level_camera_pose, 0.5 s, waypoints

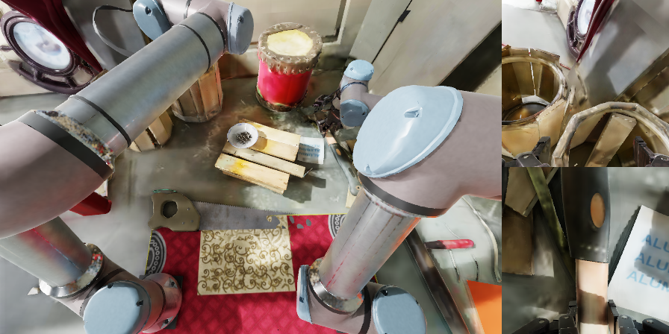R 319 737 533, 0 100 0, -98 0 -20, 35. L -279 422 644, -57 75 34, 26 -22 94, 88. Camera 764, -1 89 45, 100 1 0
R580684383500600500402500480035 L430605411443575534526478594088

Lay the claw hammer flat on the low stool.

R580684383500600500402500479000 L425601405477568570577468556088
